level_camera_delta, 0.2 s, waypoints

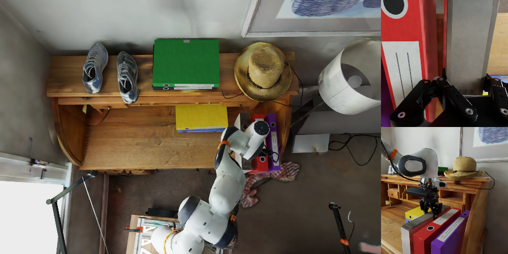R 305 1410 269, 0 100 1, -100 0 1, 56. Camera 1794, 0 97 25, 100 0 0

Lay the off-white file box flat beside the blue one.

R497468488500500500460
